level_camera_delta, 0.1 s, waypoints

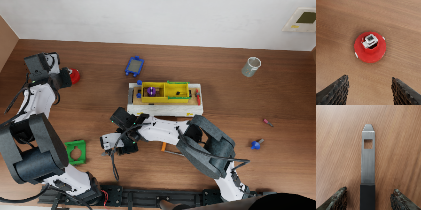R -138 820 216, -48 86 -15, -30 0 95, 43. L -376 689 474, -17 71 68, 97 -1 25, 43. Camera 836, 2 89 45, 100 -2 0

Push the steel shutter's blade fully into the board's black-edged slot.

R501502501501501500496 L500500500500500501499
